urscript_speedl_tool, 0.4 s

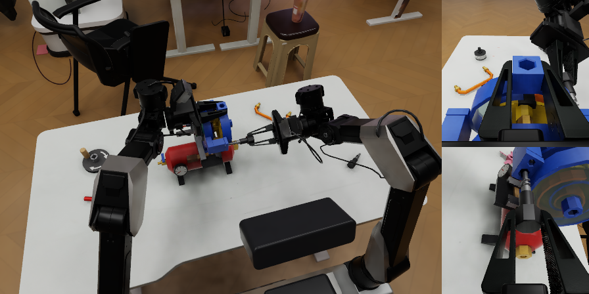R 85 629 461, -97 22 -13, -22 -49 84, 22. L 1 562 512, 97 0 26, 26 0 -97, 24. Camera 805, 0 82 57, 100 0 0

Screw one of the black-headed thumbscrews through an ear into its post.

speedl(in_tool([0.006, 0.001, 0.019, 0.00, 0.00, 0.00]), a=5) # right
rq_move(255) # right
speedl(in_tool([0.000, 0.000, 0.000, 0.00, 0.00, 0.00]), a=5) # left
rq_move(255) # left
